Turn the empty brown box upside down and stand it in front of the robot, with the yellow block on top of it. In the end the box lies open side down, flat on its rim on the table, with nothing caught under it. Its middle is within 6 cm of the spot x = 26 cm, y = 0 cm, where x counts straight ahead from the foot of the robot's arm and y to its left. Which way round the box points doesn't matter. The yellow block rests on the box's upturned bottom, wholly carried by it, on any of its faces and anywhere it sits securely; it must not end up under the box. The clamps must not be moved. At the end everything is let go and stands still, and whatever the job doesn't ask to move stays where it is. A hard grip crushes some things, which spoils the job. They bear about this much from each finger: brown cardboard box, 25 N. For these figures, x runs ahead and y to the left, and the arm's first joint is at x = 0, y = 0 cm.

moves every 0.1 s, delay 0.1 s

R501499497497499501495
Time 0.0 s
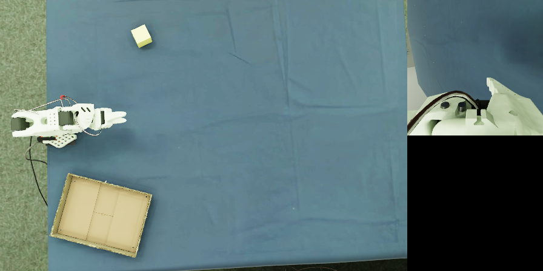C585 R459786285577564506436577496114

R500499494493499504495
R501497489490498506488
R501496486487498508491
R501495485486497509485
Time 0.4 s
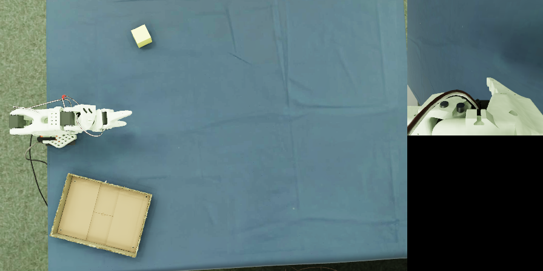C585 R459785282573568501433572483104

R501494484486496510490
R500495483487496511485
R499496483488495512489
R497498482488494514485
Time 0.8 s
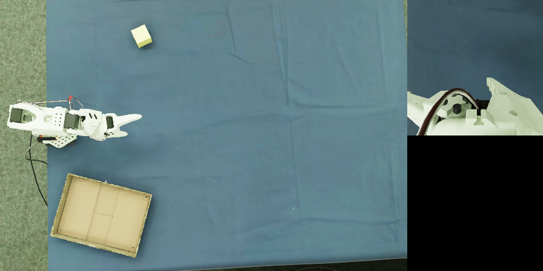C585 R461782276566575491428559464087

R497498482489493514490
R496499482491493514487
R495499482492493514491
R494500483493492515489
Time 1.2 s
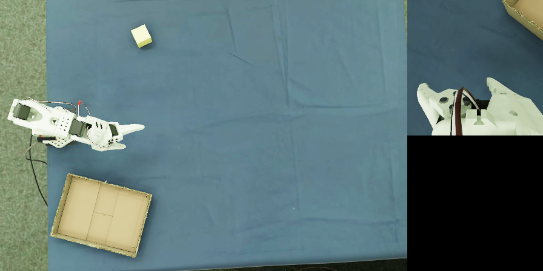C585 R460780268553583483425537446070

R493501483494491515492
R493501482495491515490
R492502482497490515493
R491502482498490515491
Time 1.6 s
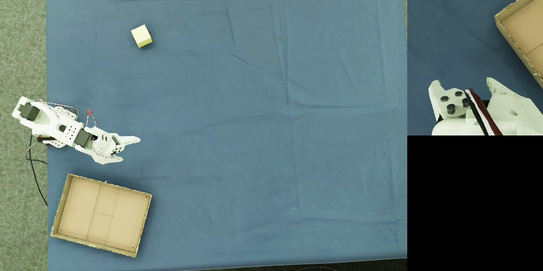C585 R458780261539590480429515431058

R491502483499489515494
R490503483501489514492
R488503483502488513494
R487503484503488513492
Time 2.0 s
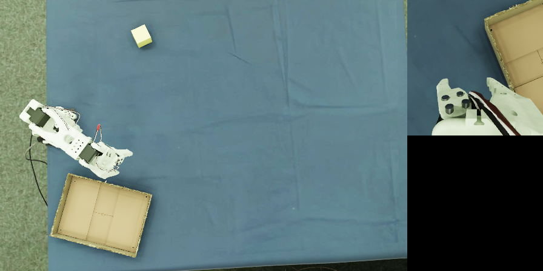C585 R455781253524596482442499419048

R487504484505488512495
R488504485505488511494
R489504489505490509500
R490503491505493507500
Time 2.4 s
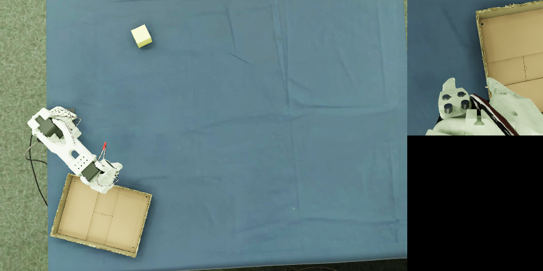C585 R451782247511599489460494409040

R493502496504497504500
R494503497503497504500
R493503497504496504500
R492503496505496504500
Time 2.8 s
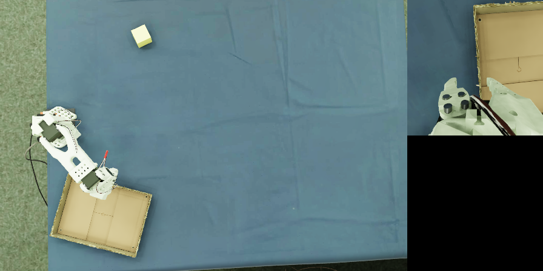C585 R449783244507599492468494405039

R492503496505496504500
R492503496505496504500
R493503497504497503500
R495502498503499502500
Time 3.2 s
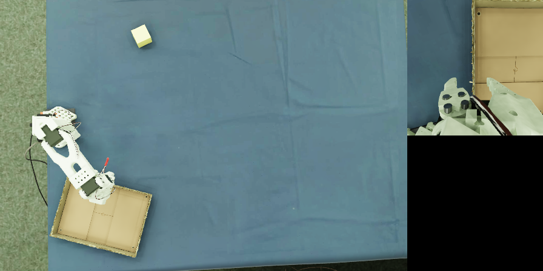C585 R447784242504600495475496403039

R497501500503500502500
R497501501502501502500
R497501501
R497501501
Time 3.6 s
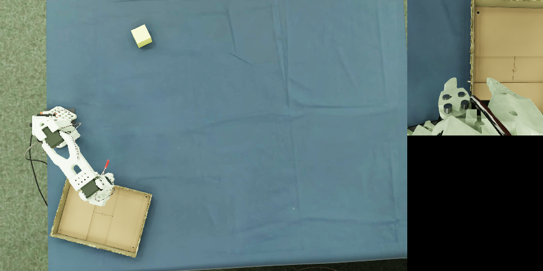C585 R446784242503600496477497403039

R497501501
R497501501
hold
hold
hold
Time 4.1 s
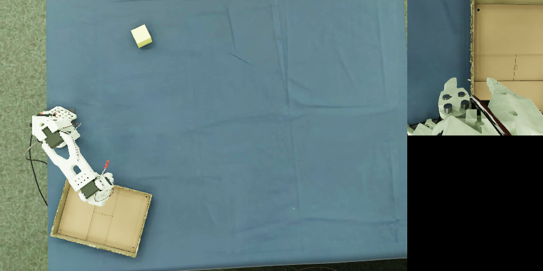C585 R446784242502600497476498403039

hold
R500513500
R501523500
R501518500
R501514500
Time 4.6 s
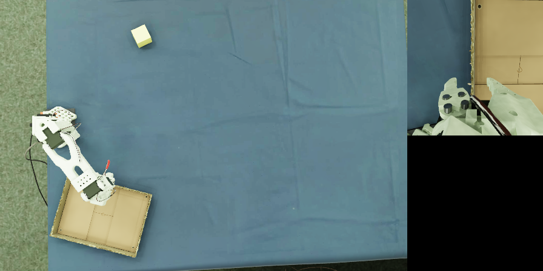C585 R446789242501600499476499403039

R501516499
R501515500
R501512500
R501508500
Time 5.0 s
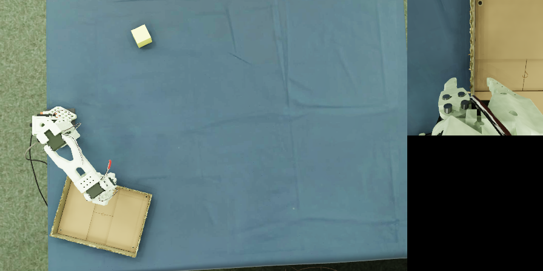C585 R446795242501600499476499403039

R501506500
R501508499
R501508500
R501508500
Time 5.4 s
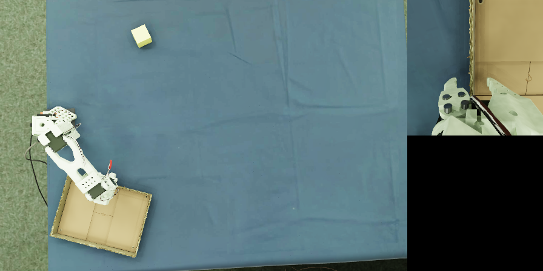C585 R446798242501600499476499403039

R501508499
R501506499
R501503499
R501503500
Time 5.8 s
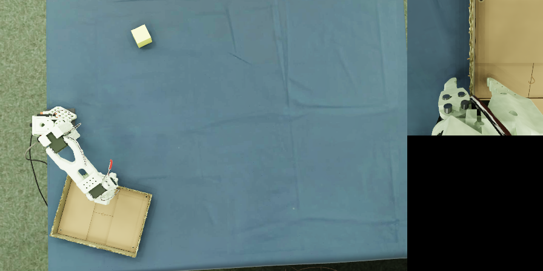C585 R446799242501600499476499403039

R501503499
R501503499
R501503499
R501503499
R501502500
R501502499
R501502500
R501502500
R501502499
R501502499
R501502500
R501500502500499500479
R503497505500498500479
R502498506500497500477
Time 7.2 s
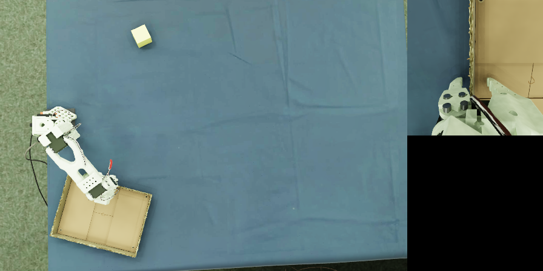C585 R446799242501600498476499403026

R502498506500497500487
R501499504500498500484
R501499501500499500490
hold
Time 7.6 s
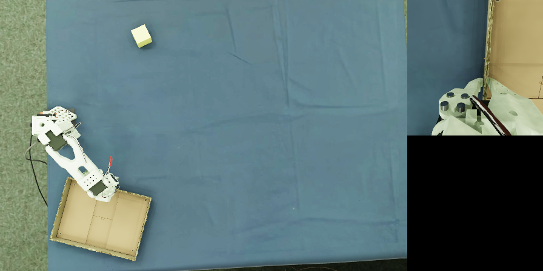C585 R446799244501600499478499402004

hold
hold
R501491500497501498496
R501484500495503496496
R501474499492505494496
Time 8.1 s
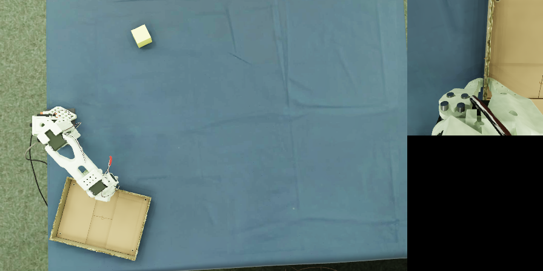C585 R446798244502600497478498403004

R501467499491506492496
R501478499494503495496
R500492500498501498496
R500496500
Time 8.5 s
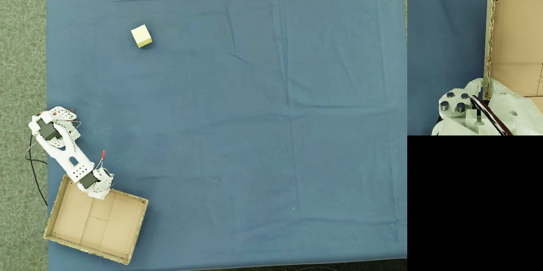C585 R446790244509599489473492404004

R501497500
R501497500
R501496499
R500497500
R501498499
R501499499
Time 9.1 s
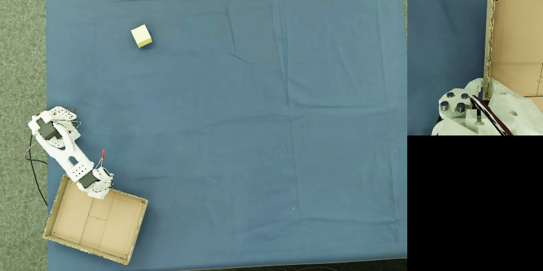C585 R446790244509599489472492404004

hold
hold
hold
hold
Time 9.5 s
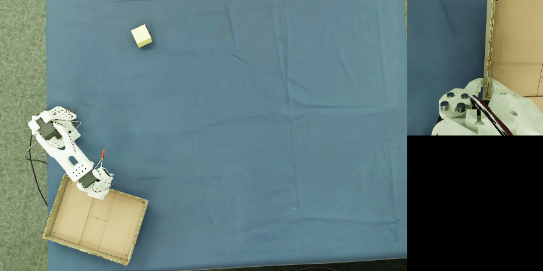C585 R446790244509599488472491404004

R504495500498503498496
R508491499496505495496
R514485499493506491496
R518482500492508489496
R520479500492508486496
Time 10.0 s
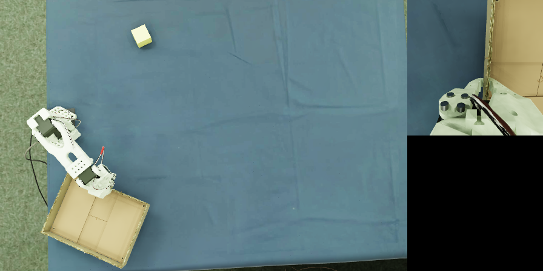C585 R450785243516597482462489408004

R521478501492508485496
R522478501493508484496
R522477502494508483496
R522477503495508482496
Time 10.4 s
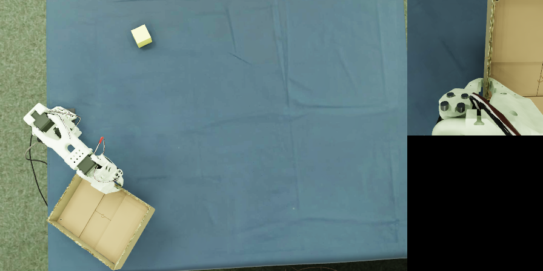C585 R458777244532590471447491416004

R522477504496507481496
R521478505497506481496
R520478506498505481496
R520477507500504481496
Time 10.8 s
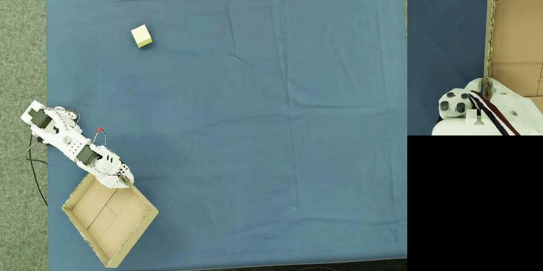C585 R466768246550579463437504423004

R520477508501504480496
R520477509502503480496
R519478510503502481496
R518478511503502480496
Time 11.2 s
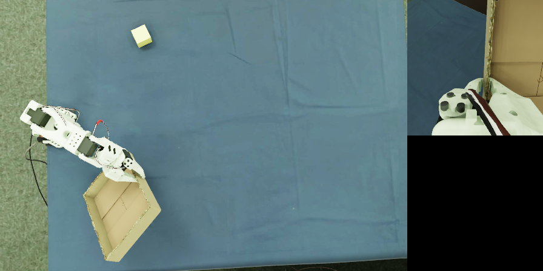C585 R474760249566564462435525428004

R517478512504501480496
R516479512506500481496
R516480513507500482496
R515481513507499482496
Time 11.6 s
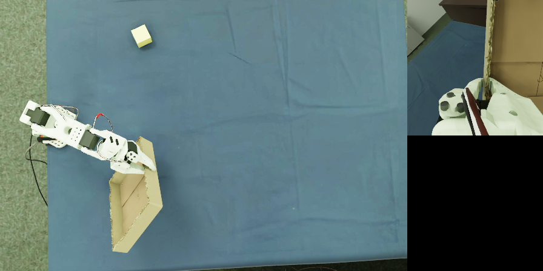C585 R481751254581547464442548434004

R514483514507498482496
R514487514508498483496
R513490515510497484496
R512495515510496485496
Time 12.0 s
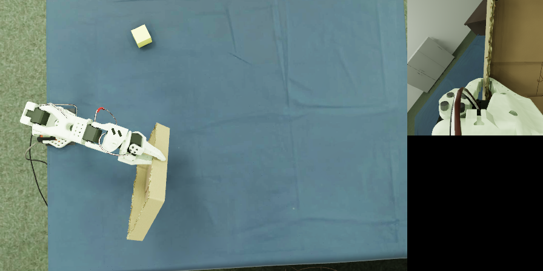C585 R486744260591528470459569441004

R512499515510496485496
R512501516510495486496
R511501516510495486496
R510504516511494487496
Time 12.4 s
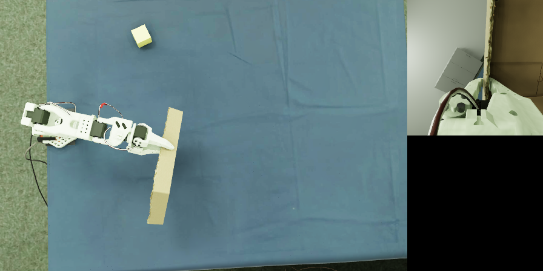C585 R491741266597509478481585451004

R509504516512494487496
R508506517512493488496
R507509518511492488496
R506511517512492488496
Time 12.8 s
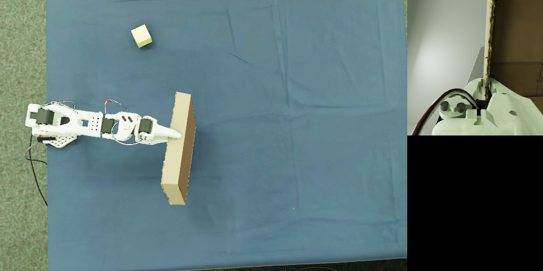C585 R494742272599492487503594467004

R506512517513491489496
R504512518513491491496
R503513520513490492496
R502516515510492490496
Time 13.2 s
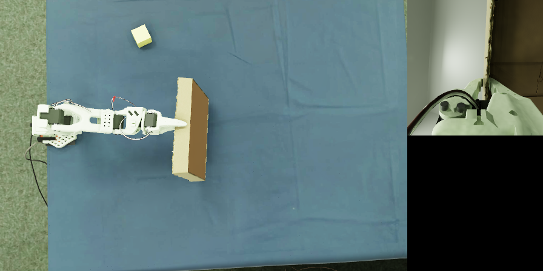C585 R497747279598478497521597488004

R500518511507494490496
R500516508505495493496
R496510506502497494496
R493507502501499495496
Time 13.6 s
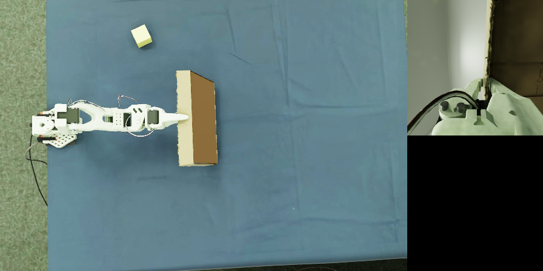C585 R497753283594466501534594499004

R493507502500499497496
R494507502500499497496
R494506502500499497496
R494506502500499497496
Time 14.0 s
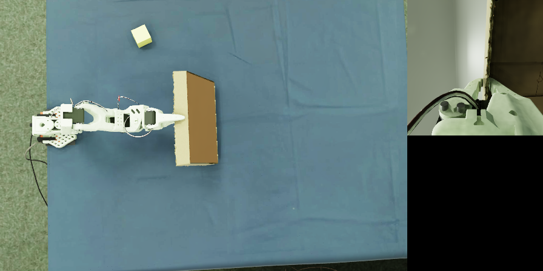C585 R494755283592461501539592500004

R494507502
R496505502500499499496
R497502502
R498501502
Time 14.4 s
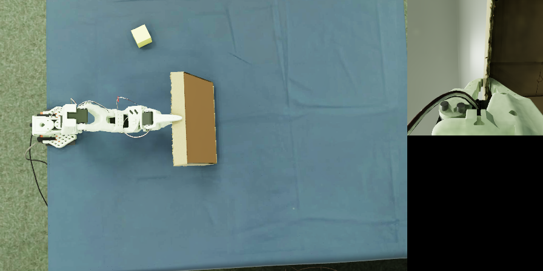C585 R493757283591459501541591500004

R499502502
R499502502
R499501502
hold
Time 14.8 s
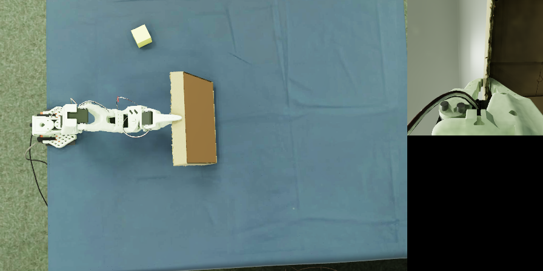C585 R493757283591458502542591500004

hold
hold
R495506500500500503496
R490513500500500506496
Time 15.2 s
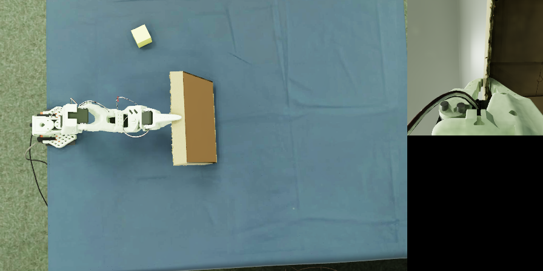C585 R492757283591458502542591500004

R485512500499500509514
R482514500500500514512
R487517500499500518540
R494518499499500520540
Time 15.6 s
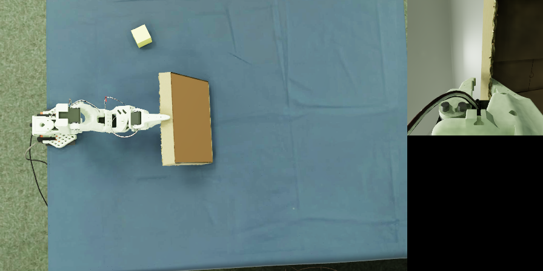C585 R486760283595468502532595500020

R496518500499500520540
R495519500499500521532
R495520499499500521532
R494521500500500520521
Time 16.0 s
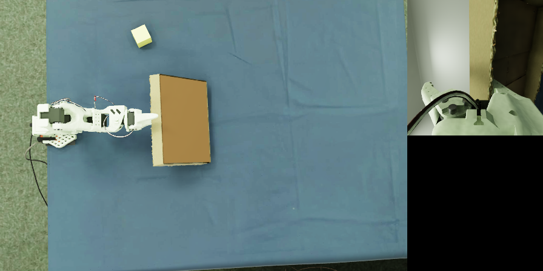C585 R484768283600497502503600499073

R493523500499500520521
R492523499499500521514
R491524499500500520517
R490525500499500520510
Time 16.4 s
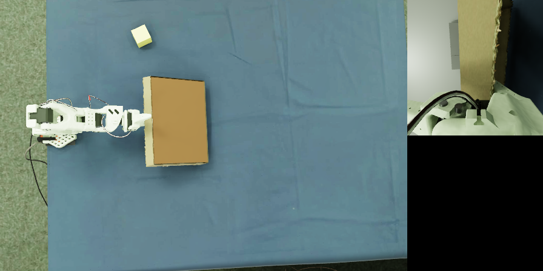C585 R482777283597525502475597499100

R488526500499500521509
R488524499499500520500
R488523500499500520500
R488522500500500520500
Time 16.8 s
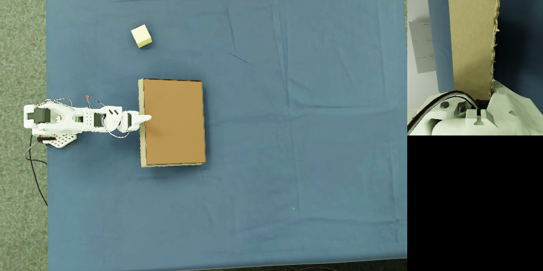C585 R477788283585553502447585498111

R489518499499500520500
R491513499499500520500
R492510500499500520500
R493509500500500520500
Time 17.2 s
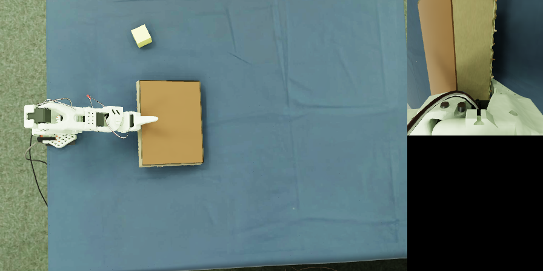C585 R473794283567574501426567498111

R495507500500500519500
R496506499499500520500
R497504499499500520500
R497504500500500520500
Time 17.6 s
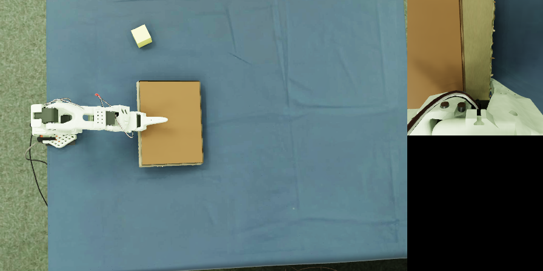C585 R471797283543590501410543497111

R497504500500500520500
R496503500500500520500
R495503500500500519500
R494504500500500520500
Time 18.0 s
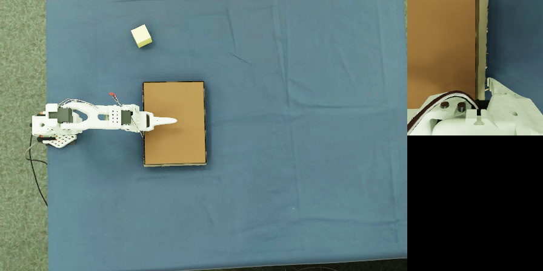C585 R470799283516599500401516497111

R490497499500500516500
R488488499500500510500
R487476500500500500493
R490464500500500491493
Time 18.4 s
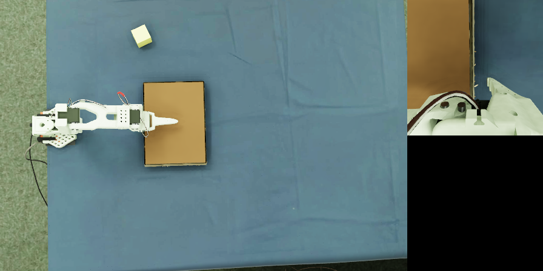C585 R467796283500600500400500497111

R491480499500500496495
R495496499
R496501500
R496501500
